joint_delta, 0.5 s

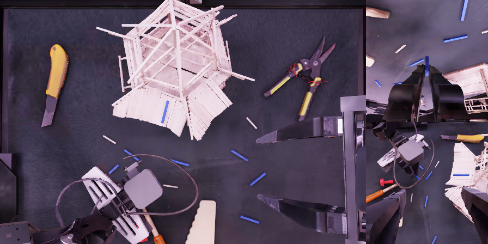R joints -27 -28 25 37 45 -41, 98 -100 350, -3 85 -52, 100 -1 -7, 57. L joints -4 2 35 33 37 -66, 36 88 79, 29 -36 -89, 79 61 1, 3. Camera 146 -8 698, 2 1 -100, -1 -100 -1

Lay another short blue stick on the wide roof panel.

R500500500500500500501 L539484297581760348497
